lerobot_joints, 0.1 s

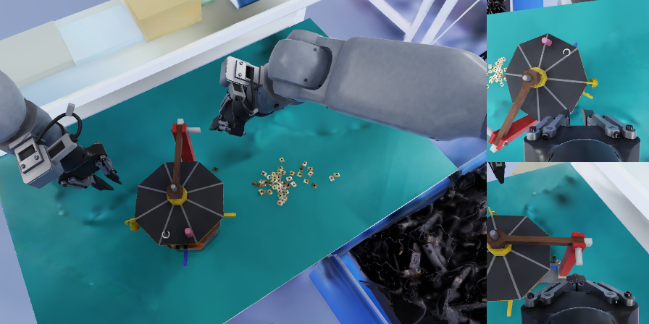R joints 60 67 -101 86 83 -22 -34, 573 33 271, 23 51 -83, 97 -14 19, 0. L joints -67 -32 97 -98 -19 -32 71, 457 232 284, 2 -23 -97, -42 88 -21, 19. Camera 167 11 906, 45 -5 -89, -12 -99 0
{"right_j1.pos": 60.1, "right_j2.pos": 66.5, "right_j3.pos": -101.4, "right_j4.pos": 85.9, "right_j5.pos": 83.4, "right_j6.pos": -22.0, "right_j7.pos": -33.9, "right_grip.pos": 0, "left_j1.pos": -67.2, "left_j2.pos": -32.3, "left_j3.pos": 97.1, "left_j4.pos": -98.0, "left_j5.pos": -18.9, "left_j6.pos": -32.3, "left_j7.pos": 71.0, "left_grip.pos": 21}

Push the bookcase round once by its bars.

{"right_j1.pos": 58.6, "right_j2.pos": 64.1, "right_j3.pos": -102.0, "right_j4.pos": 86.4, "right_j5.pos": 85.9, "right_j6.pos": -22.6, "right_j7.pos": -34.9, "right_grip.pos": 0, "left_j1.pos": -67.3, "left_j2.pos": -29.8, "left_j3.pos": 98.1, "left_j4.pos": -96.7, "left_j5.pos": -21.6, "left_j6.pos": -31.9, "left_j7.pos": 71.7, "left_grip.pos": 19}
